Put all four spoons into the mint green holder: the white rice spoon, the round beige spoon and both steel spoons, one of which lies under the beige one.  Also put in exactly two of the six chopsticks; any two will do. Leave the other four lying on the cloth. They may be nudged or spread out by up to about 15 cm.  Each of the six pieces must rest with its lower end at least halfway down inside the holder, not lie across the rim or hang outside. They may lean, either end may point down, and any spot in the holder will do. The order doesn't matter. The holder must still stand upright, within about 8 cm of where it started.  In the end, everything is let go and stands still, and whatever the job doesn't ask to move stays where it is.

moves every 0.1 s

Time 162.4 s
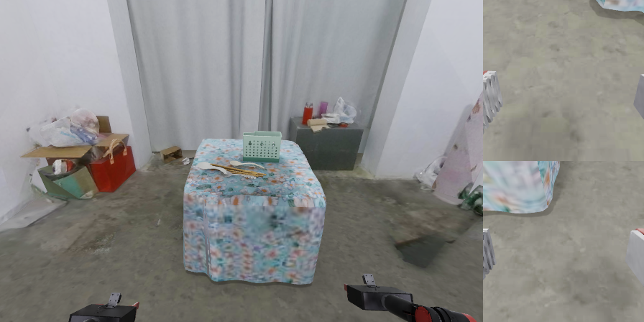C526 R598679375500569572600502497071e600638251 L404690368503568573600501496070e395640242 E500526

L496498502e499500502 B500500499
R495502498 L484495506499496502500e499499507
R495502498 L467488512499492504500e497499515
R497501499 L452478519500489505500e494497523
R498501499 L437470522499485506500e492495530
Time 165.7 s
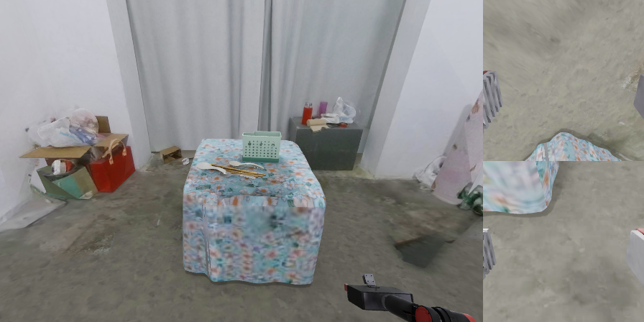C526 R599679375501570572600502497071e600638251 L318589323486598517439478577070e370571313 E500526

B518497483
B519497481
B519497481
B519497481
B519497481
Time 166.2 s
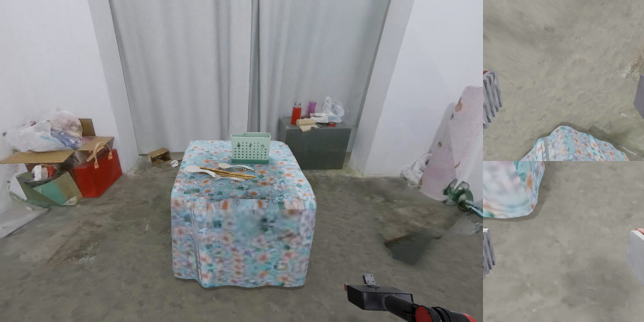C526 R602680377500570572600502497071e604639253 L322590323486598517439478576070e373573313 E500526

B518497481
B518497481
B518497481
B519497481
B519497481
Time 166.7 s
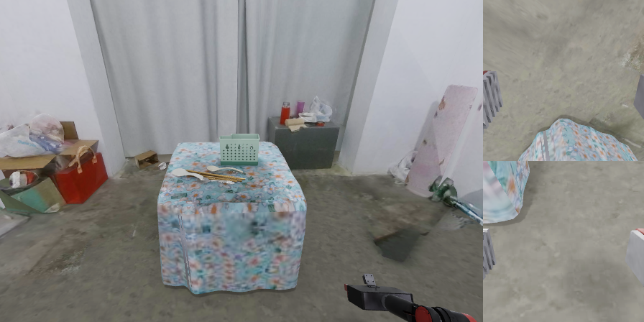C526 R599681375500570572600502497071e600640250 L319591321486598517439478576070e370574311 E500526

B519497481
B519497481
B519497481
B519497481
B519498481
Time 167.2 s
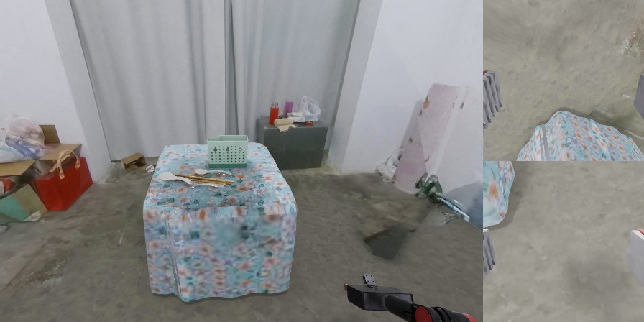C526 R602681378500570572600502498071e604640253 L322591323486598517439478576070e374573313 E500526

B518498481
B518498481
B518497480
B519497480
B519497481
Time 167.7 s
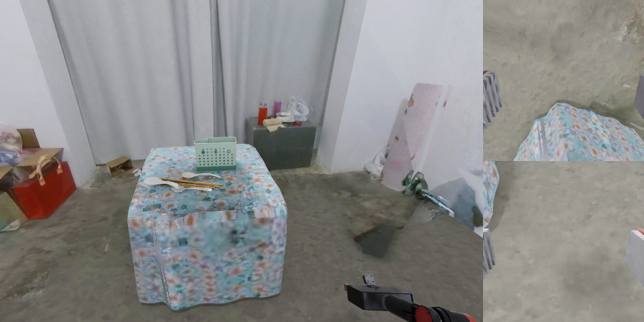C526 R600684382499570572600502499071e603643257 L320593324486598517438478575070e372576314 E500526

B519497481
B519497481
B519497481
B519497481
B518497481
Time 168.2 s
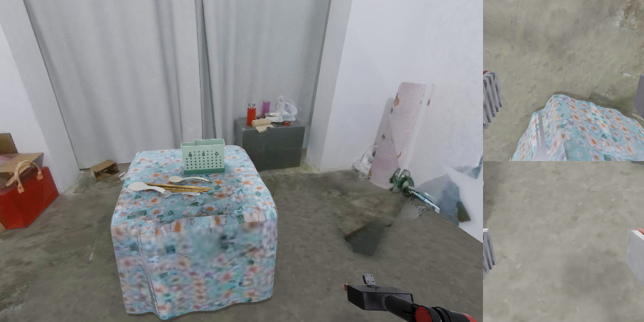C526 R601681377500570572600502498071e603639252 L321590322486598517439478576070e373573312 E500526

B518497481
B518498481
B519498481
B519498481
B519497481
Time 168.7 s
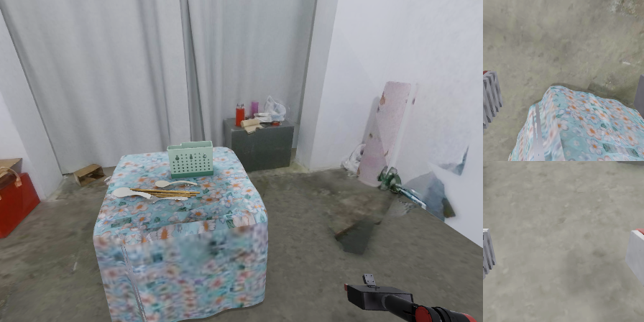C526 R601679374500570572600502498071e603638250 L321589320486598517439478576070e372571310 E500526

B519497481
B519497481
B519497481
B519497481
B519497481
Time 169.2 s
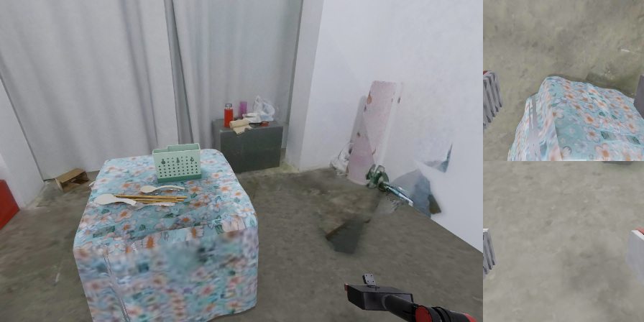C526 R600684374500570572600502498071e602642250 L320593319486598517439478576070e372576309 E500526

B518498481
B518498481
B518498481
B519497481
B519497481
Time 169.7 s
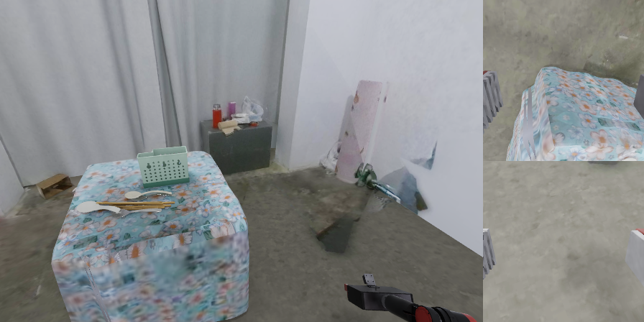C527 R602682380498570572600502500071e607641256 L323591319486598517437478574070e375574310 E500526

B519497481
B519497481
B519497481
B519498481
B519498480
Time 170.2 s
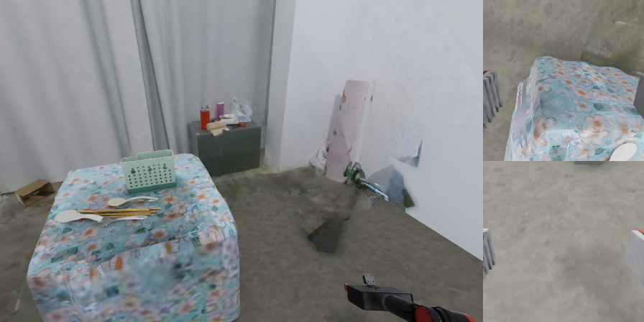C526 R599682376500570572600502498071e601641252 L319591322486598517439478576070e370574311 E500526

B519498480
B519497481
B519497481
B519497481
B518498481
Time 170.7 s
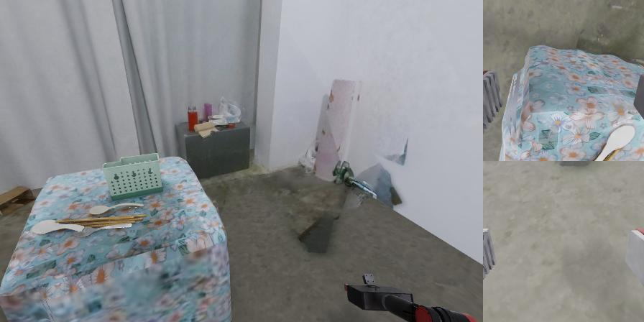C527 R601680378500570572600502498071e604639253 L321590322486598517438478576070e373572312 E500526

B518498481
B518498481
B519497481
B519497481
B519497481
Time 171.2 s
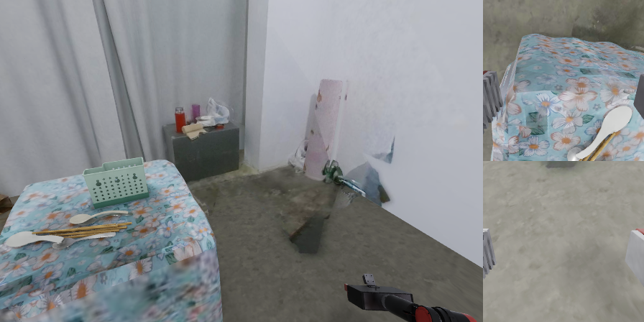C526 R601680379499570572600502499071e605639254 L322590320486598517438478575070e374573311 E500526

B519498481
B519498481
B519498481
B519497481
B519497481
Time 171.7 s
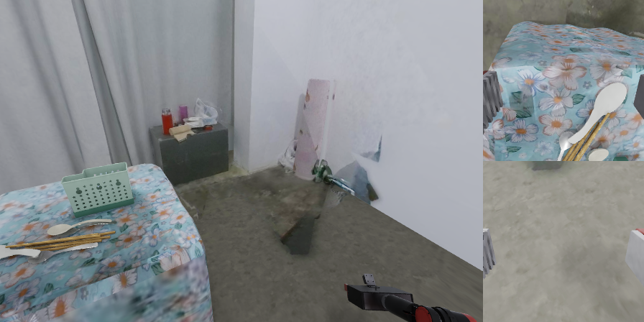C527 R602681379500570572600502498071e605640254 L322591323486598517438478576070e374573313 E500526

B519497481
B519498481
B519498480
B519498481
B519498481
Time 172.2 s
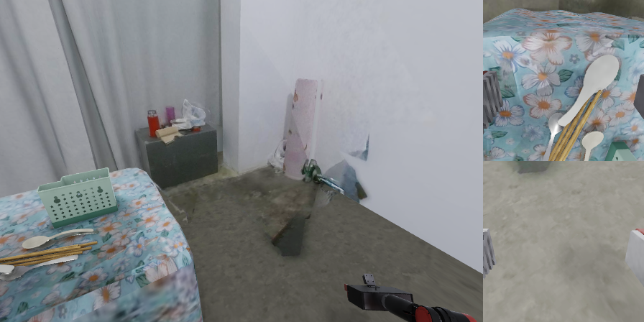C527 R601685373502570572600502495071e600644249 L320594326487598517441478578070e372577314 E500526

B519497481
B518497481
B518497480
B518498481
B519498481
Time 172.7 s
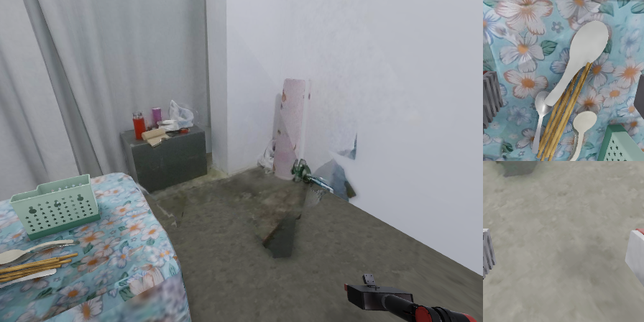C527 R601681378500570572600502498071e603640253 L321591323486598517439478576070e372573312 E500526

B519498481
B514499486
B509499491
hold
hold
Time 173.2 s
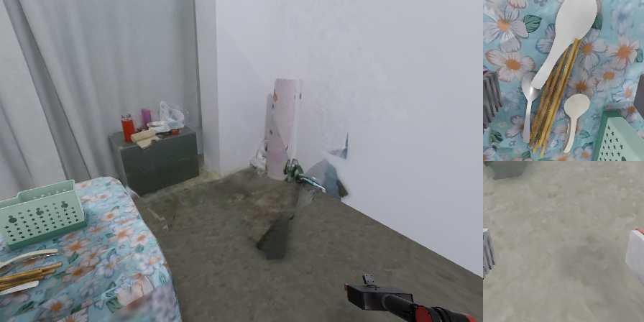C526 R601682377499570572600502499071e605641252 L322592319486598517438478575070e373575309 E501527

hold
hold
hold
E763522
E763522
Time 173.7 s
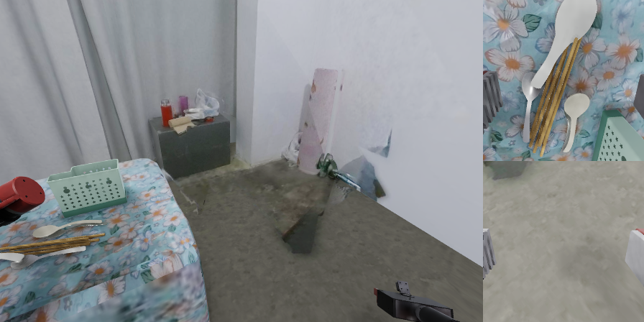C529 R622680356511570571598502483071e605639233 L337590344489598519451478584070e386572326 E513529

E721510
E650501
E578500
E521500
hold
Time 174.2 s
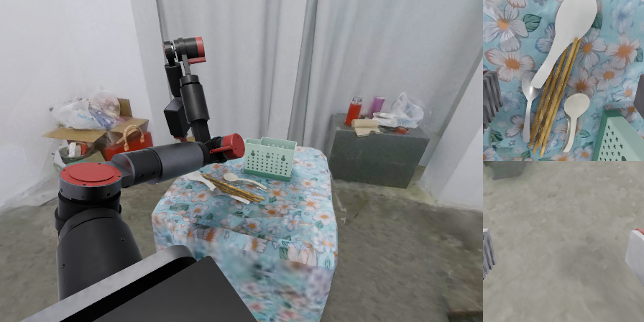C531 R668682244557570544559502419071e571641166 L454592432505598521523478595070e478575384 E553531

hold
L512518505498506502500e505511496
L540562512491518506500e514535484
L562601506485526506500e518553474
L551588496487520503500e512543477
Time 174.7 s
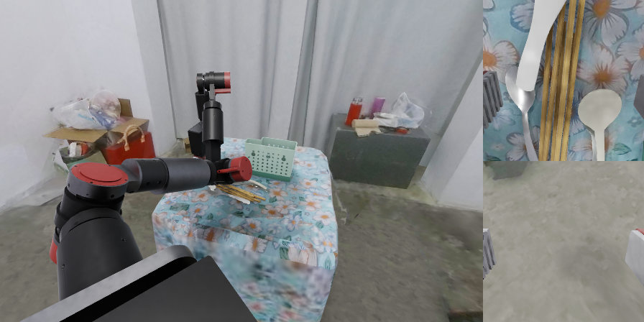C531 R668682243557570544559502419071e571641166 L472619434502600506548493588070e483587379 E553531

L522543493493509501500e504520489
L504509497
hold
hold
hold
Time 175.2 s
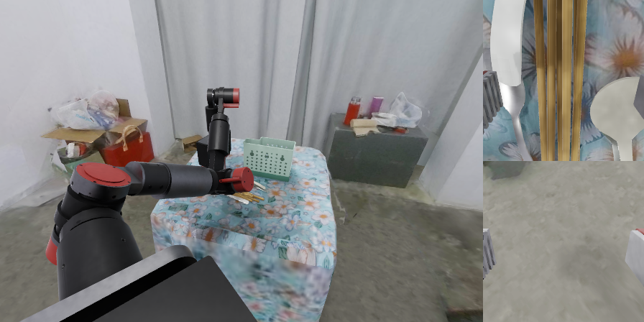C531 R668682244557570544559502419071e571641166 L475626433502600502552497586070e483592376 E553531

L499502501500500500460
L498503501500500501460
L499504501500500501460
L499504501500500500469
L498504501500500500481
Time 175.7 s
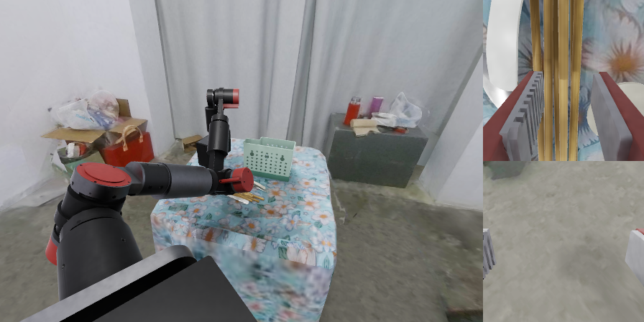C531 R668682244557570544559502419071e571641166 L475627434502600503551497586023e483593376 E553531

L498504500500500500493
L498505500e493507501
L498505501e492507501
L499508501
L500511501
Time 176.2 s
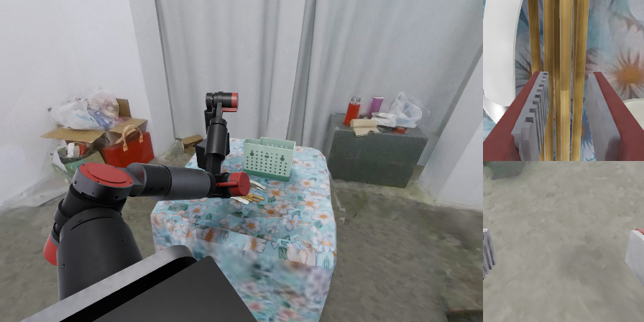C531 R668682244557570544559502419071e571641166 L474630434501600503552497586019e481596376 E553531

L500510500
L500508500
L500505500
L500503500
L500502500500500500481
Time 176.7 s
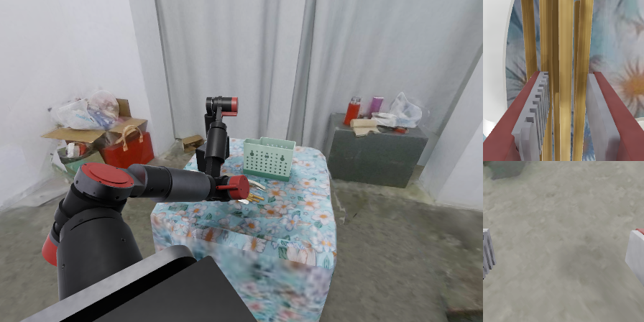C531 R668682243557570544559502419071e571641166 L473633434501600503552497586014e481597375 E553531

L500501500500500500481
L500500500500500500490
hold
hold
hold
L500494500
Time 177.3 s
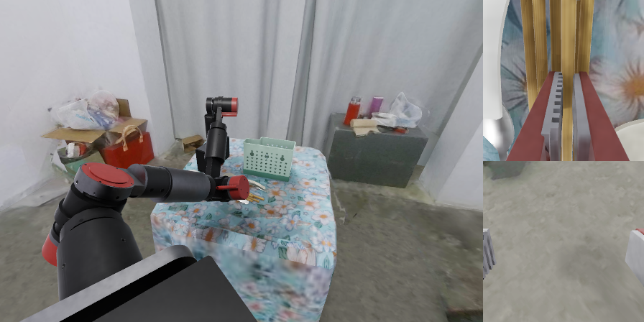C531 R668682243557570544559502419071e571641166 L473634434501600503552497586005e481598375 E553531

L500488500
L500491500
L500490499504498498496
L499488497509497496496
L499490498508497496496
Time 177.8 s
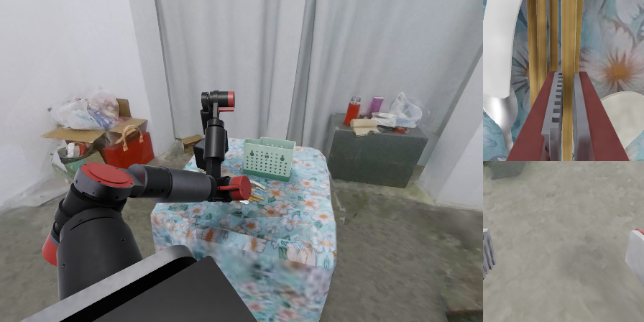C531 R668682243557570544559502419071e571641166 L474628434505599510549489586005e482597374 E553531

L499491497507497496496
L498488497509497496496
L499490497507497497496
L499491497507497496496
L498488498509496495496
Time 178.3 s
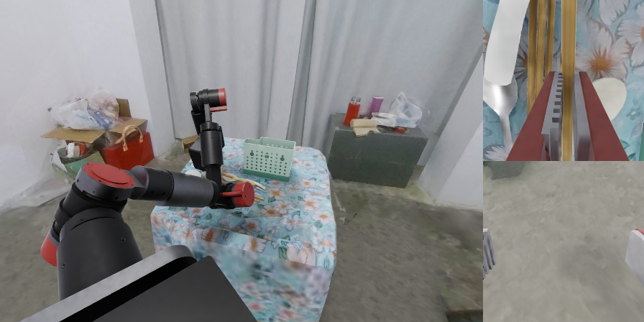C531 R668682243557570544559502419071e571641166 L473621433512596526541471586005e484600371 E553531

L499490498507497496496
L500496498503499499496
hold
hold
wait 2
L503495506503503501496e500499501
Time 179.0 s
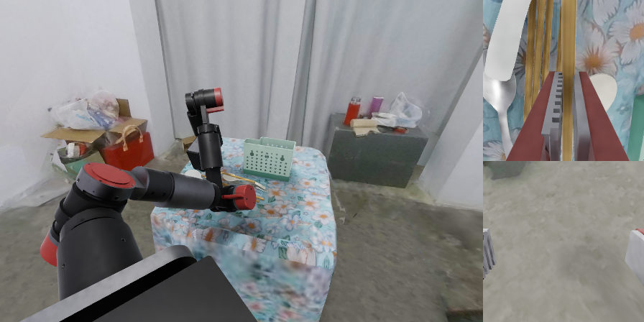C531 R668682243557570544559502419071e571641166 L473620432513594531540466585005e485601369 E553531

L513482523510512503496e499496503
L527464541519522507496e499493506
L544447552527530510496e499490508
L561432552532536513496e499488509
L577422545536540515496e498486511
